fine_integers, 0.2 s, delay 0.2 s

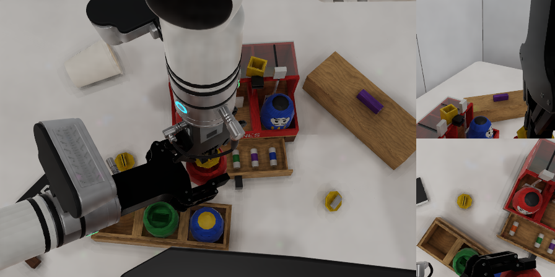R 293 7 233, 0 0 -100, 42 -91 0, 5. L 292 8 193, 39 -81 -44, -90 -43 0, 52. Camera 105 21 764, 36 -3 -93, -8 -100 0
29252,731,23281,30670,6797,-8,541,29204,796,19255,19166,-12134,12007,5182

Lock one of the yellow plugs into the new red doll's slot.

29245,729,22537,30646,6791,15,0,29182,725,19242,19167,-12117,11988,1048
